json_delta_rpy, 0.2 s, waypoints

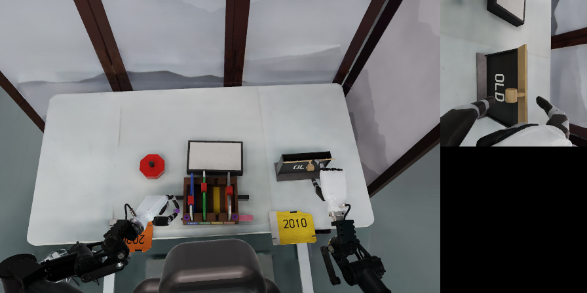R 439 -333 172, 64 39 -66, 70 5 71, 53, tips -33 120 188, -38 187 193, -34 130 137, -57 132 135, -75 133 133. L 329 104 108, -5 -77 -63, 96 -21 17, 14, tips 46 132 180, 52 163 188, 48 129 136, 70 131 131, 89 132 128. Camera 1 -12 1275, 43 -2 -90, -1 -100 2

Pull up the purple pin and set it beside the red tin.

{"right": {"position": {"x": 0.1, "y": -0.3, "z": 0.1}, "grip": 0.57, "thumb": {"thumb_x": -0.1, "thumb_y": -0.2, "thumb_z": 0.1}, "index": {"index_x": 0.0, "index_y": 0.1, "index_z": 0.0}}, "left": {"position": {"x": 14.5, "y": 9.6, "z": -25.2}, "rotation": {"roll": 11.7, "pitch": -4.9, "yaw": -7.1}, "grip": 0.00, "thumb": {"thumb_x": 0.0, "thumb_y": -0.2, "thumb_z": 0.1}}}
